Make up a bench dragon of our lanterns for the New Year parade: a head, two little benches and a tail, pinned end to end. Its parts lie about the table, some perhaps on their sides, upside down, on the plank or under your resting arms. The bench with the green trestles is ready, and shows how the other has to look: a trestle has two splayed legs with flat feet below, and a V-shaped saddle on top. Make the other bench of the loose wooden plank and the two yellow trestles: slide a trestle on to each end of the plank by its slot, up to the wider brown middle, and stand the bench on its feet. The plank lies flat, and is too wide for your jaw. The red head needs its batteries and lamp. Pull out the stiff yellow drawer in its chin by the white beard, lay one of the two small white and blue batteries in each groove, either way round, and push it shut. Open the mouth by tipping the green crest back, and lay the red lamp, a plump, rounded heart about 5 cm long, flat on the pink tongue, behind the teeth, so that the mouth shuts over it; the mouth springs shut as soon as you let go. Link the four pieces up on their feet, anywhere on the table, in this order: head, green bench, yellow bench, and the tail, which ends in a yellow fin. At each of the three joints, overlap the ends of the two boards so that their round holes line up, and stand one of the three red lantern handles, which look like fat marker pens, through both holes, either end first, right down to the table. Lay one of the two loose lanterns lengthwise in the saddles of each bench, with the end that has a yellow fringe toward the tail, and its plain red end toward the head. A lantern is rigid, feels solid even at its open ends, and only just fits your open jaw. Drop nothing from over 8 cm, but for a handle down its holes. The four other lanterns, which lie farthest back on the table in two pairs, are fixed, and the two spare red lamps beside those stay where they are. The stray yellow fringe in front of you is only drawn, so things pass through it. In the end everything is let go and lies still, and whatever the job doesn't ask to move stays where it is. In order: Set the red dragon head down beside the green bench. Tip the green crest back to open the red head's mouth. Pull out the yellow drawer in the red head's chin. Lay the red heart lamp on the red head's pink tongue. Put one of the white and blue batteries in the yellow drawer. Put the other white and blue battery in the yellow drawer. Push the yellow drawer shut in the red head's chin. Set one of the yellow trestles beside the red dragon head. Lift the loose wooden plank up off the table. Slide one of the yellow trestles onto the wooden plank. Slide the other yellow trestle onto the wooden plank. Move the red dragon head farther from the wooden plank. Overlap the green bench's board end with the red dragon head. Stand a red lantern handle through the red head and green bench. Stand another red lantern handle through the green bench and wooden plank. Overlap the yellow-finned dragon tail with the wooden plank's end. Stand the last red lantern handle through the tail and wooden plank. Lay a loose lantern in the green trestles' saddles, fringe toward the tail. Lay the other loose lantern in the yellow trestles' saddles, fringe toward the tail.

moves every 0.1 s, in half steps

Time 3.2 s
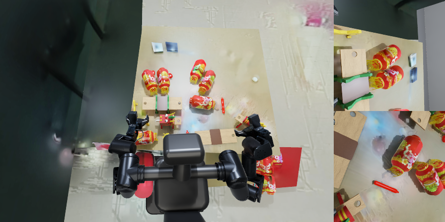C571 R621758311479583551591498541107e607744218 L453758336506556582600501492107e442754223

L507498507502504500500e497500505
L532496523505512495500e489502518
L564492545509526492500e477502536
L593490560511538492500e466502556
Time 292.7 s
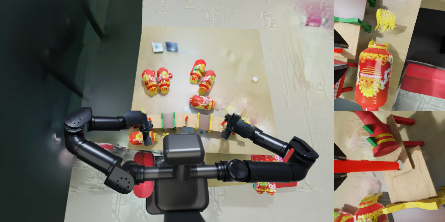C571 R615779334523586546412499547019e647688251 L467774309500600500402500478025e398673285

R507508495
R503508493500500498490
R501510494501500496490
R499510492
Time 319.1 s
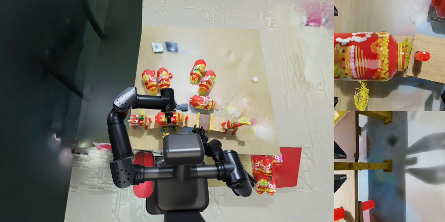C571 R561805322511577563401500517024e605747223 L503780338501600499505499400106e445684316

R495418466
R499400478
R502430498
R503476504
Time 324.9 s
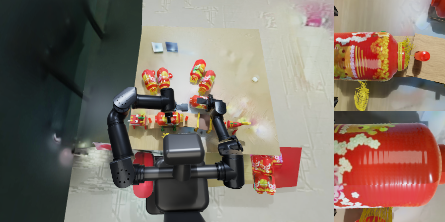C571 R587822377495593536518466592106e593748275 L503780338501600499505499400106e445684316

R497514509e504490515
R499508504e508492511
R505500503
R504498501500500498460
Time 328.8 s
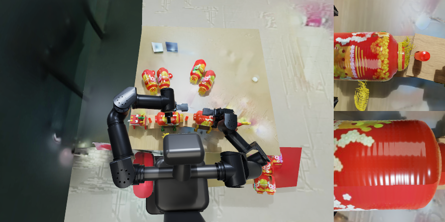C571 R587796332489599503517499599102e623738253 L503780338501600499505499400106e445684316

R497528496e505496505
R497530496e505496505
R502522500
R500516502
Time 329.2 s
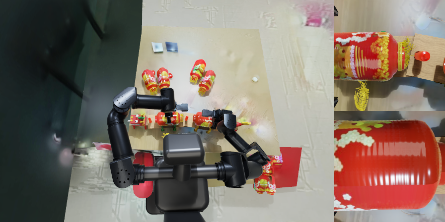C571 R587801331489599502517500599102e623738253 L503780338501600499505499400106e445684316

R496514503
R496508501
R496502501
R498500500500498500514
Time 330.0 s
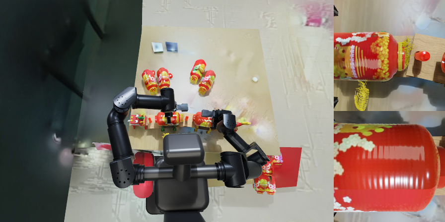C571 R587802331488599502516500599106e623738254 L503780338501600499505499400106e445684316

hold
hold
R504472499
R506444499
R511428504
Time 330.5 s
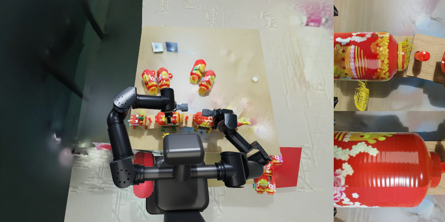C571 R587798330488599501516501599106e624737254 L503780338501600499505499400106e445684316

R511426504e535460517
R509412505e540450524
R507398505
R503436506
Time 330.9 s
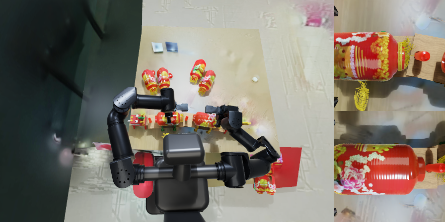C571 R588781330488599500516502599106e631729258 L503780338501600499505499400106e445684316

R501478508
hold
Re505492503
Re505492503
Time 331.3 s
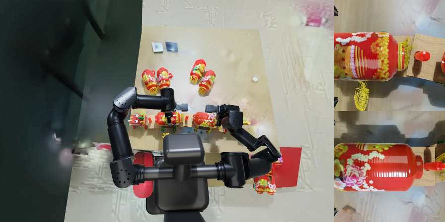C571 R588778331488599502516500599106e631727259 L503780338501600499505499400106e445684316

R502496502
hold
hold
hold
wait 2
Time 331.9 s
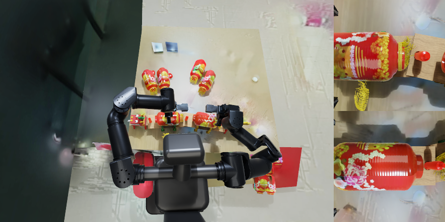C571 R588778331489599502516500599106e632727259 L503780338501600499505499400106e445684316

hold
hold
hold
hold
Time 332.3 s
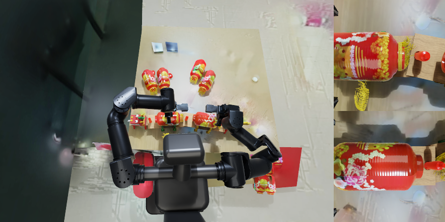C571 R588778331489599502516500599106e632727259 L503780338501600499505499400106e445684316

done
